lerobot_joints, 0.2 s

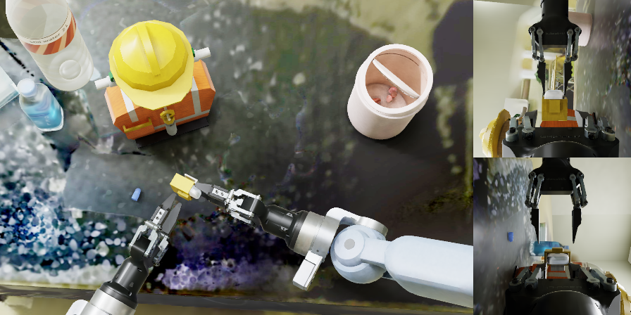R joints -21 43 -62 91 -40 -3 32, 461 21 129, 58 81 -8, 5 7 100, 34. L joints 19 -37 75 -93 25 14 -52, 448 72 125, 76 -65 0, -6 -7 -100, 60. Camera 160 19 1231, 30 -6 -95, -19 -98 0
{"right_j1.pos": -20.8, "right_j2.pos": 42.8, "right_j3.pos": -61.7, "right_j4.pos": 91.4, "right_j5.pos": -40.4, "right_j6.pos": -3.4, "right_j7.pos": 32.2, "right_grip.pos": 33, "left_j1.pos": 19.3, "left_j2.pos": -37.0, "left_j3.pos": 74.7, "left_j4.pos": -93.4, "left_j5.pos": 24.7, "left_j6.pos": 13.6, "left_j7.pos": -51.7, "left_grip.pos": 58}

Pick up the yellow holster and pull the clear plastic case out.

{"right_j1.pos": -20.8, "right_j2.pos": 42.8, "right_j3.pos": -61.7, "right_j4.pos": 91.4, "right_j5.pos": -40.4, "right_j6.pos": -3.4, "right_j7.pos": 32.2, "right_grip.pos": 0, "left_j1.pos": 18.8, "left_j2.pos": -38.0, "left_j3.pos": 74.2, "left_j4.pos": -92.6, "left_j5.pos": 24.2, "left_j6.pos": 13.7, "left_j7.pos": -51.1, "left_grip.pos": 58}
